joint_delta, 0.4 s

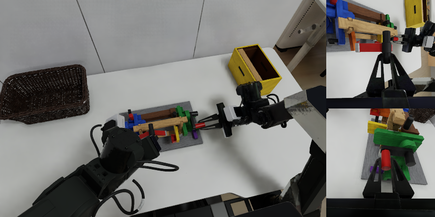R joints 5 115 -39 -18 73 -68, 295 -144 75, 9 96 -26, 97 -2 25, 15. L joints -52 92 -63 11 4 -61, 238 27 182, 55 -58 -61, -7 -75 65, 11. Camera 43 44 671, 49 -11 -86, -22 -98 0

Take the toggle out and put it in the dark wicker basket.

R500500500500500500485 L567539405576522575489
